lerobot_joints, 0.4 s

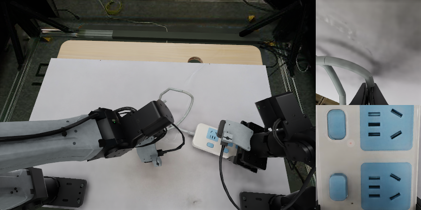R joints 22 64 25 -40 -15 -51, 150 -202 24, 8 31 -95, 96 -27 -1, 70. L joints -60 94 43 -14 -16 109, 211 38 26, 45 -21 -87, -18 93 -32, 6. Camera 53 -5 558, 37 6 -93, 7 -100 -3
{"right_j1.pos": 22.1, "right_j2.pos": 64.3, "right_j3.pos": 25.1, "right_j4.pos": -39.6, "right_j5.pos": -14.9, "right_j6.pos": -50.6, "right_grip.pos": 72, "left_j1.pos": -59.8, "left_j2.pos": 93.9, "left_j3.pos": 43.4, "left_j4.pos": -14.4, "left_j5.pos": -16.1, "left_j6.pos": 108.5, "left_grip.pos": 6}

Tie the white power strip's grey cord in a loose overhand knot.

{"right_j1.pos": 21.9, "right_j2.pos": 63.7, "right_j3.pos": 24.7, "right_j4.pos": -39.5, "right_j5.pos": -15.1, "right_j6.pos": -50.4, "right_grip.pos": 56, "left_j1.pos": -59.7, "left_j2.pos": 93.8, "left_j3.pos": 43.4, "left_j4.pos": -15.0, "left_j5.pos": -16.0, "left_j6.pos": 108.2, "left_grip.pos": 0}
